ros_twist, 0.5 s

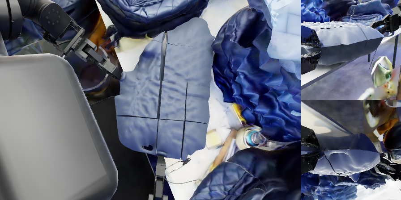R 203 -84 85, 46 85 -26, 12 23 96, 9. L 178 216 78, 50 -82 -28, -15 24 -96, 10. Camera 179 -51 1001, 7 16 -98, 92 -38 0

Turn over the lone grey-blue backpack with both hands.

right_twist: {linear: {x: -0.001, y: -0.005, z: 0.060}, angular: {x: 0.14, y: 0.20, z: 0.01}}
right_gripper: {position: 0.000}
left_twist: {linear: {x: -0.001, y: -0.003, z: 0.087}, angular: {x: 0.12, y: 0.25, z: -0.03}}
left_gripper: {position: 0.000}
